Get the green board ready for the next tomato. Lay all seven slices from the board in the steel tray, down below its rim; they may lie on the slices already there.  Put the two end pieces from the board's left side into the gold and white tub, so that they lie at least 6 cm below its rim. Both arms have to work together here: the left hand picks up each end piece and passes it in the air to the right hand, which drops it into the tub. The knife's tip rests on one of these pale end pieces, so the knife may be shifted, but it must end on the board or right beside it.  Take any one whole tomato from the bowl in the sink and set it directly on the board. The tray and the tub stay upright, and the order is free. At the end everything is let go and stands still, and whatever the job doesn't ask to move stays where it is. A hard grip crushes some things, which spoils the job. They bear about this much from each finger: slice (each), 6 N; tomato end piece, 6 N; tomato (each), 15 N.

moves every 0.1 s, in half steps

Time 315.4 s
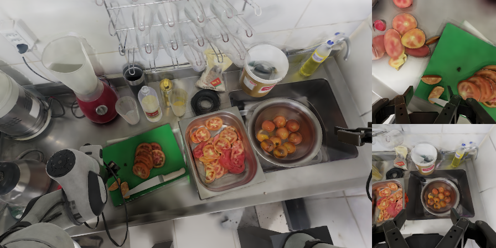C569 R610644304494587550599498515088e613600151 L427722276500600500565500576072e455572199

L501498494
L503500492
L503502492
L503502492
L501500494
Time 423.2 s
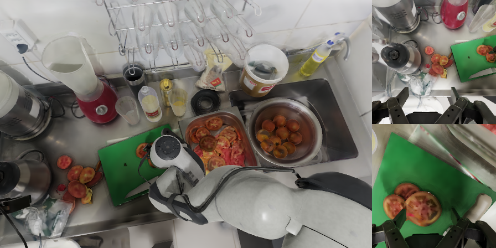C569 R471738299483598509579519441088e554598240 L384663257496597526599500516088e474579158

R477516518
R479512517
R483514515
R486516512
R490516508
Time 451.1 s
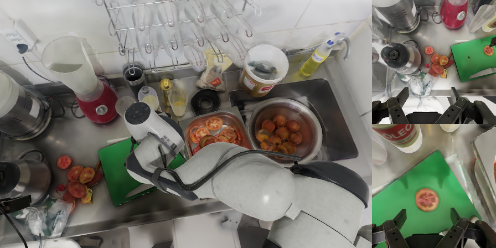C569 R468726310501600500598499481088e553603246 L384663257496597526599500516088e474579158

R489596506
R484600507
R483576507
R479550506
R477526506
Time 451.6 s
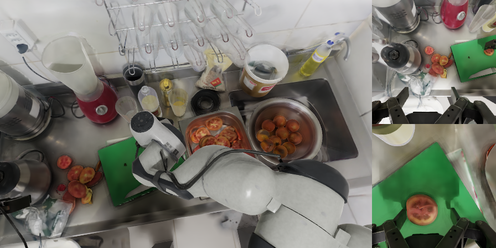C569 R469739310502600501598498481088e549608248 L384663257496597526599500516088e474579158

R475512506
R475510506
R477510506
R479514504
R483514503
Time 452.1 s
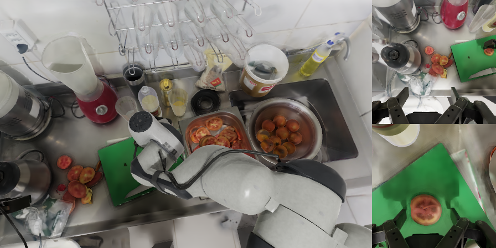C569 R467740310501600501598499481088e549609248 L384663257496597526599500516088e474579158

R489514502
R494508501
hold
R500496500
R500494498
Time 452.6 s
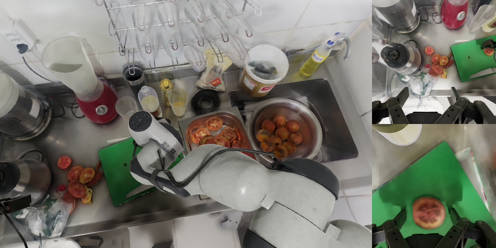C569 R466742311500600501598500480088e548611249 L384663257496597526599500516088e474579158

R501494496
R503496494
R503496494
R505496497
R505496497
R505496497
R505496497
R505496497
R505496497
R505496497
R505496497
R505496497
R505498497
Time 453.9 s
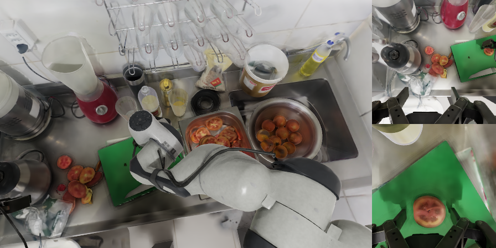C569 R466741311500600500598500481088e548611249 L384663257496597526599500516088e474579158

R504498499
R502500498
hold
R500502500500500498475
R498502500500500498475
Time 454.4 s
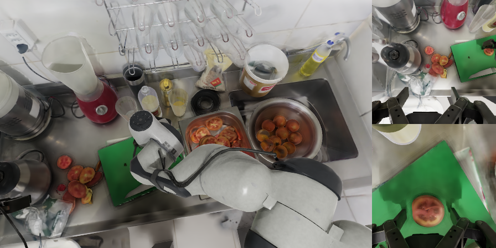C569 R466741311500600500598500481080e548611249 L384663257496597526599500516088e474579158

R498500500500500498475
R500500502500500498491
R500500502
hold
hold
R499500504
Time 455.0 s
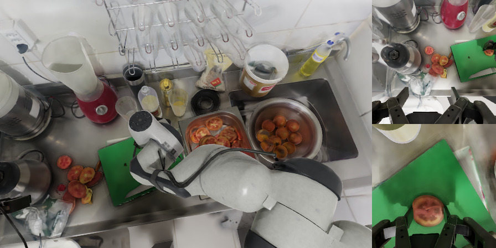C569 R466741310500600499598500481063e548611249 L384663257496597526599500516088e474579158

R497500506
R497500506
R497502506
R499478506
R501454504
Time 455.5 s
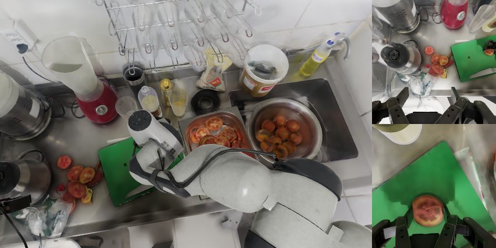C569 R466740310500600500598500481063e548611249 L384663257496597526599500516088e474579158

R508426501
R516404499
R541376497
R564360493
R610368489
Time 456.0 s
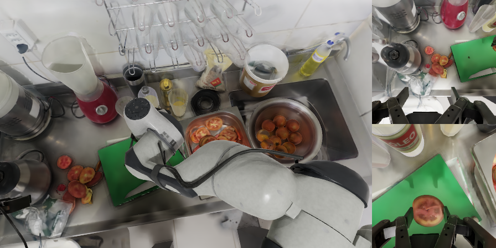C569 R468721312500600499598500480063e555601245 L384663257496597526599500516088e474579158

R645384484
R680422480
R699456478
R705480477
R703492478
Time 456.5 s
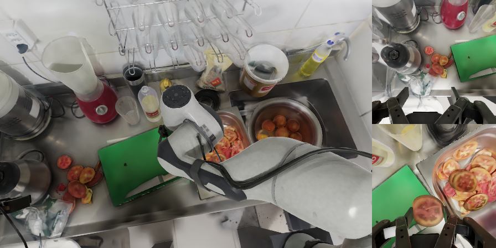C569 R498708312501600498598498479063e573584239 L384663257496597526599500516088e474579158

R699494478504496503500
R695492477506494503500
R678510480506494503500
R662530481506494503500
R620564484506494503500
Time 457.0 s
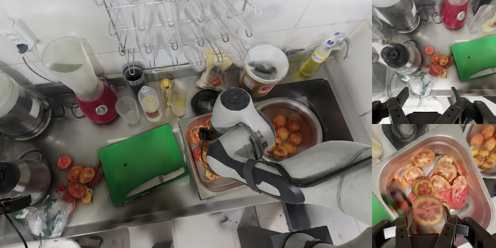C569 R531711310501600497598498478063e589576233 L384663257496597526599500516088e474579158

R587590491506494503500
R550602494506494501500
R525606498506494501500
R508580503
R499554508
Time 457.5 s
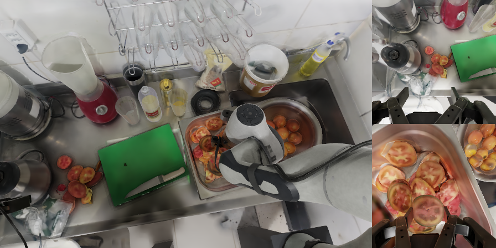C569 R541725308501600499598499480063e587578236 L384663257496597526599500516088e474579158

R493528507
R487510506
R485502505
R485502505
R489504504
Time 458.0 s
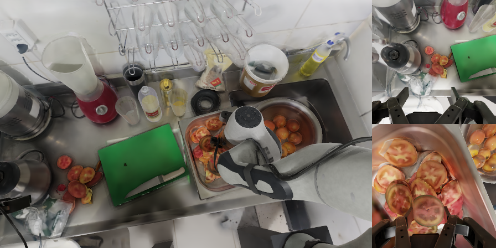C569 R540728308501600500598499481063e585579238 L384663257496597526599500516088e474579158

R495504503
R501506504
R504506503
R504506501
hold
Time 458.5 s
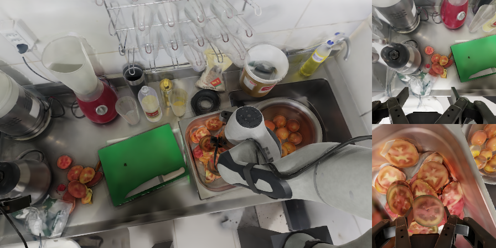C569 R540729309500600500598500481063e585579238 L384663257496597526599500516088e474579158

hold
hold
hold
hold
R498498500500502500526
R498498500500502500526
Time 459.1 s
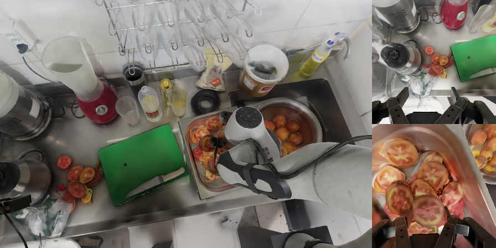C569 R540729309500600500598500481063e584579239 L384663257496597526599500516088e474579158

R498498500500502500525
R498498500500500500512
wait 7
R504470499498504500500
R506442499498506500500
R528398505496510499500
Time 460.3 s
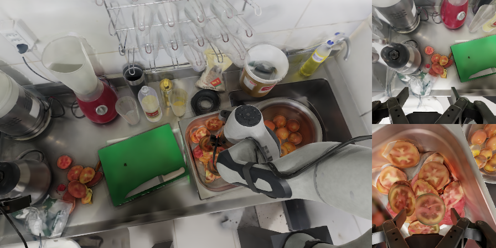C569 R539727309500600499598500480088e586578238 L384663257496597526599500516088e474579158

R549358511496514497500
R597358527493524495487
R633372539491532492487
R666416551491536492487
R680454560492536490500
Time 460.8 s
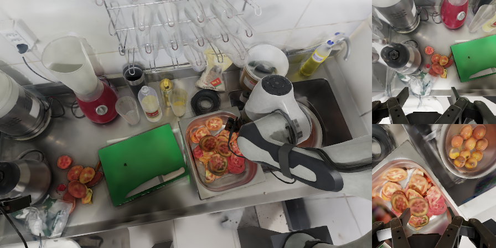C569 R555707316500600493593497463075e599574231 L384663257496597526599500516088e474579158

R684484562490536488500
R680498562490534488500
R672524562488534486500
R667548566486536485500
R644592557486532485500
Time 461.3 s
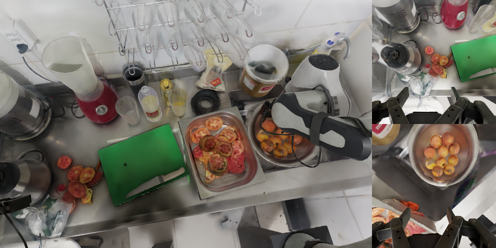C569 R586707327501599487580491441075e602575236 L384663257496597526599500516088e474579158

R623628552486528487500
R589660540488522490500
R563680533490518488500
R545688524492514490500
R531690518492514490500e452608636
